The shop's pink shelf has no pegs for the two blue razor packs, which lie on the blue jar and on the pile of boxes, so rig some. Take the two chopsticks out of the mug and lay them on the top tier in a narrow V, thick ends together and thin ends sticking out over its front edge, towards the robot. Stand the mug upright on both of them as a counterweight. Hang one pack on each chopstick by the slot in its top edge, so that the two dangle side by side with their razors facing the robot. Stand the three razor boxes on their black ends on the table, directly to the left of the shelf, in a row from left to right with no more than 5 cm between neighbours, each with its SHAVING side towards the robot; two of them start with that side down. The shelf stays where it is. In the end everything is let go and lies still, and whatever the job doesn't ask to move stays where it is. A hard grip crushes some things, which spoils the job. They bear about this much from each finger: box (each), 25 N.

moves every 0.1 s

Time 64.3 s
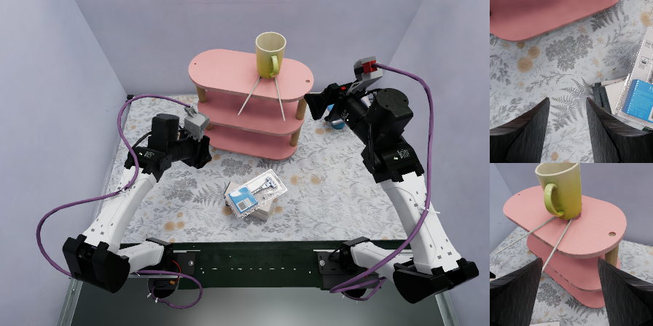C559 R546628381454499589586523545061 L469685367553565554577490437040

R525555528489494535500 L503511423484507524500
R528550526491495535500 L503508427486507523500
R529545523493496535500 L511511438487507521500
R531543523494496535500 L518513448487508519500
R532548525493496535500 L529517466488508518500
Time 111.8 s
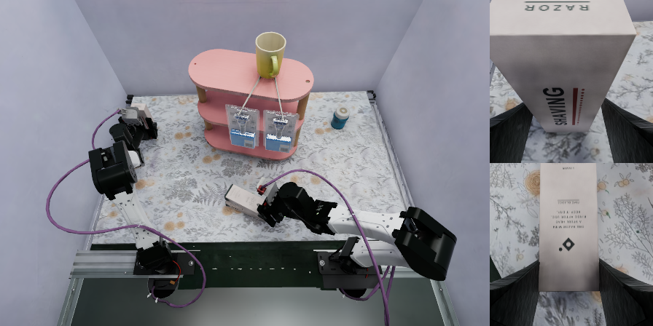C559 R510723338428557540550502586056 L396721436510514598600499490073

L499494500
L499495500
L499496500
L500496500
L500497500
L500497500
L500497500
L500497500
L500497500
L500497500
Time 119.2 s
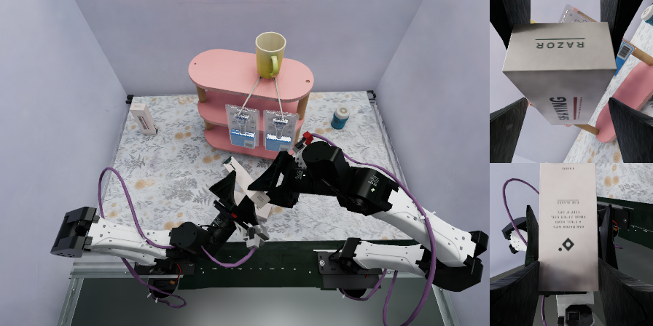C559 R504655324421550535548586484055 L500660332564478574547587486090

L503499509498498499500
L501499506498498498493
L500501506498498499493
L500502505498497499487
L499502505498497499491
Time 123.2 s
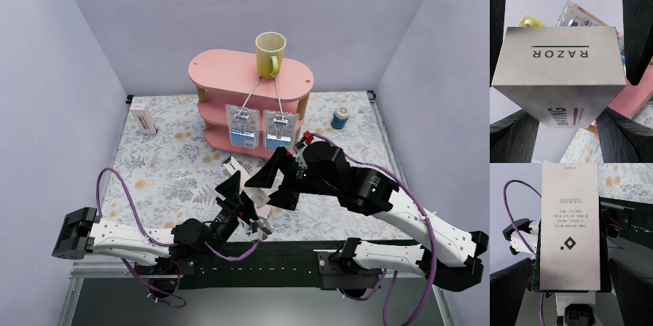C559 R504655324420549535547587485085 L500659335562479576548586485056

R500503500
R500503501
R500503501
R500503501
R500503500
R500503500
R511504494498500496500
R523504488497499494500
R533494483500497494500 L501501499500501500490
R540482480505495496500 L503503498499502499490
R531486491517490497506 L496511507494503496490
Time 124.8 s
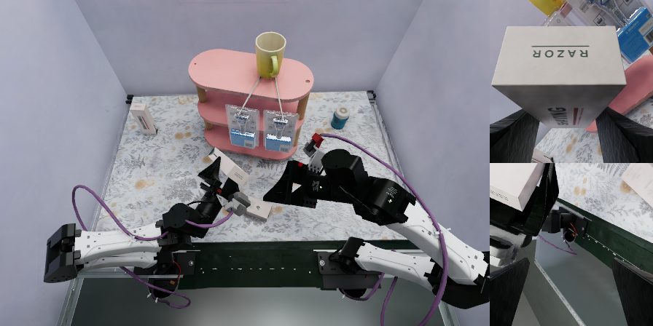C559 R516665323422551537561575524091 L486663350551479583566571477056

R496548521535481486500 L469548542480503487490
R496545522536481487500 L470546542480504486490
R497542522537481488500 L469544544480503486490
R497540523537482488500 L468542544481503485490
R496540525538483488500 L467543545481502485490
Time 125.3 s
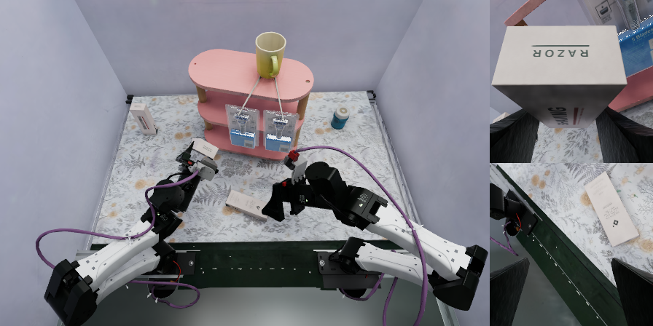C559 R516688328424554537563547561091 L465672371537484591582552475056

R495540526538483488500 L466544546481501485490
R495541524536484488500 L464544548481499484490
R495543522535484487500 L462537548482497483490
R496541516528486488500 L460528549484496482490
R497538512522488489500 L458518550487494481490
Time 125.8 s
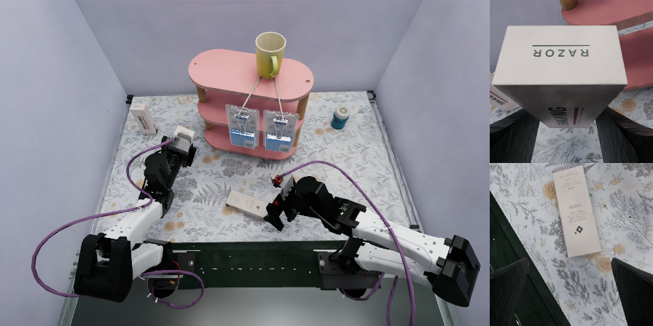C559 R517709333427555540555512583091 L445692392524508597592530475056

R498526508514492493500 L457520550487494481490
R499518505508495495500 L457527549485493481490
R499509502504497498500 L457529548485493482490
R499504501502499499500 L456529548485492483490
R499503500 L462526547488493486490
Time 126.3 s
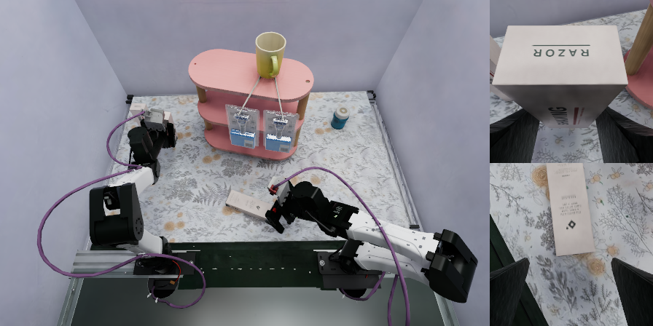C559 R518715334428556540550503586091 L424700413513521597599508485056

R499502500 L468524546491494490490
R499502500 L483523544494496494490
R500502499 L493521542497498497490
R500502499 L500520534
R500502500 L502518528498500499490
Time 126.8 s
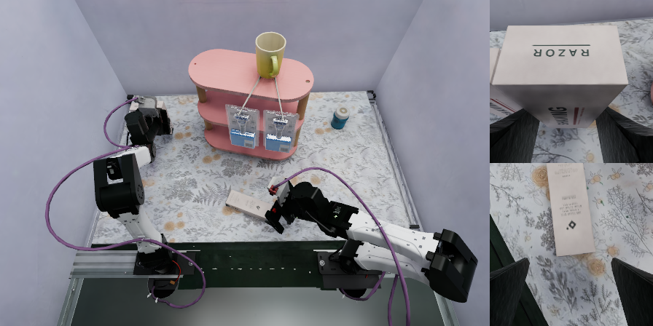C559 R518715334428556541550502586091 L417708430510526596599501490056

L502512519
L503506515
L504503508
L505503505
L505504503
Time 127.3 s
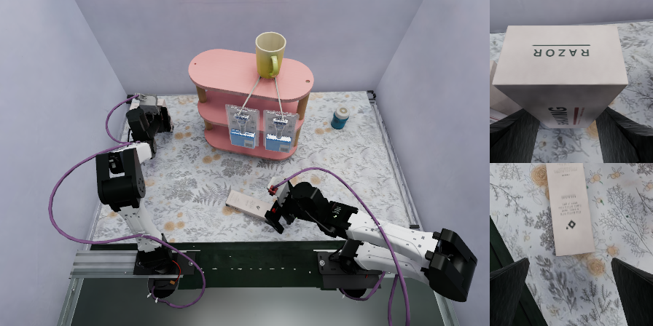C559 R518716334428557541550502586091 L416710434510526596599501490056

L505504502
L504504502
L504504502
L504504502
L502502501
hold
L499498501
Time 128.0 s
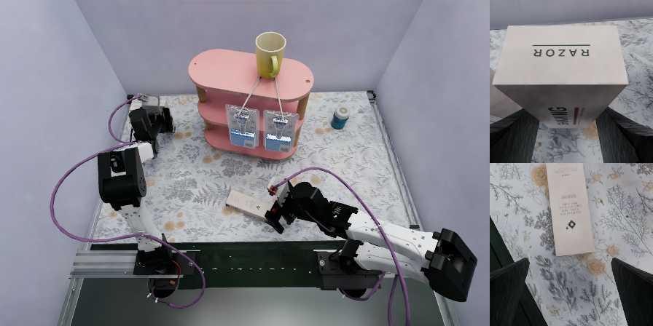C559 R518716334428557541550502586091 L417711434510527596599500490056

L499498501
L499498500
hold
hold
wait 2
R490499503502496502500 L499501501
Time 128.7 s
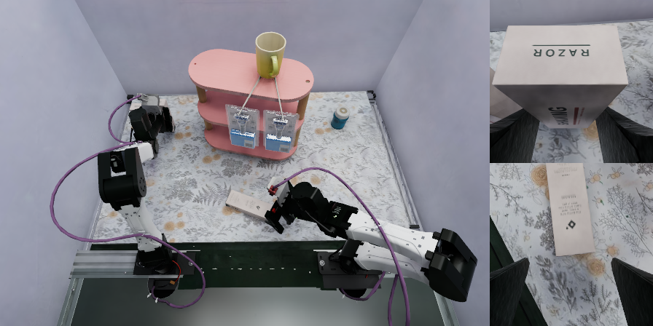C559 R518716334428557541550502586091 L417711434509527596600500490056

R480497507504491505500 L499502502502500500490
R474503512504489505500 L499508502
R471506515504487506500 L499514502
R476509516504491505500 L500519500
R480510515503493505500 L501521497498500500490
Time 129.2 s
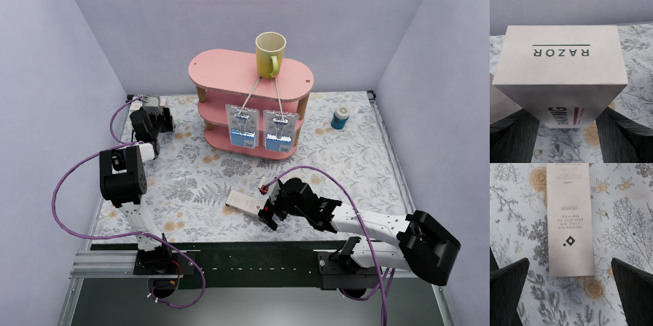C559 R511723339426557535543500590091 L417713436509524597600501490056

R486511509503496505500 L501520495
R492514506502498504500 L501520494497500500490
R497516501500498502500 L500520493496500499490
R499514499 L500520492496500499490
R499509499499499502500 L501518492496500499490
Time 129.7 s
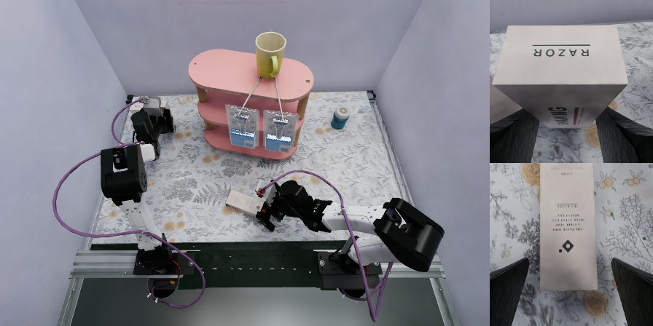C559 R510731340425557534541500591091 L417714437509523597600501490056

R500507499499499501500 L501517492496500499490
R499503499498499501493 L502515493496500499490
R499500499498499501493 L501516493496500499490
R499499499499499501487 L501516493496500499490
R499499499499499501491 L500516493496500500490
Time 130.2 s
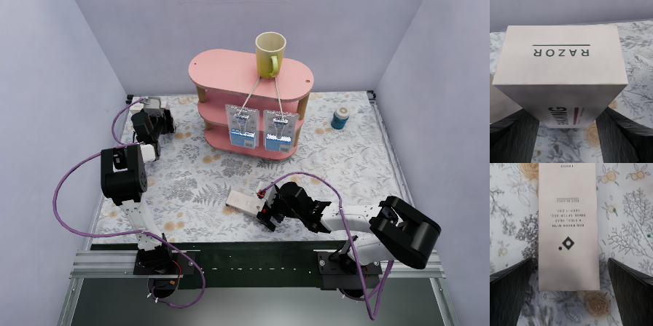C559 R511732339425557534541500591080 L417715436509524597600501490056

R499499499499499501494 L501514493496500500490
L501509495
L501505497
L500504497
L500505498
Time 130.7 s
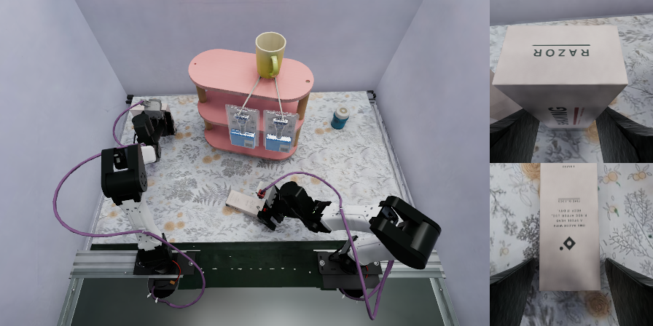C559 R510732339425557533541501591077 L417717435509525596600501490056

L500504498
L500505498
L500504498
L500504498
L500504498
L500504498
L500504498
R500499501500500500493 L500504498
R500499501500500500493 L500504498
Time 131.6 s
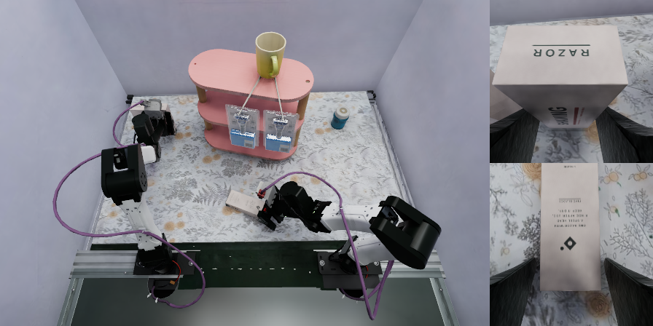C559 R510732339425557532540501591073 L417717435509525596600501490056

R500499500500500500486 L500504498
R499499500500500500486 L500504498
R499499500500500500486 L500504498
R499499500500500500486 L500504498
R499499500500500500486 L500504498
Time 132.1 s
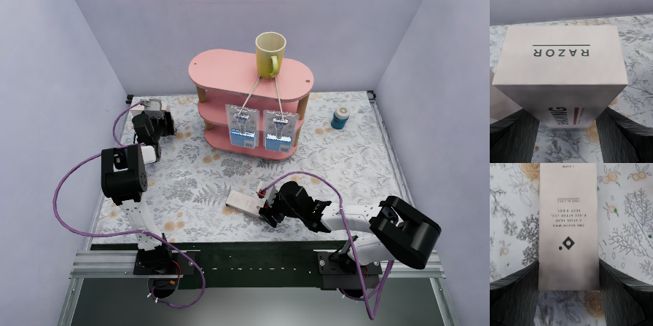C559 R511732339425557533541501591056 L417717435509525596600501490056

R499499500500500500486 L500504498
R499499500500500500493 L500503498
R499499500500500500493
R499499500500500500493
hold
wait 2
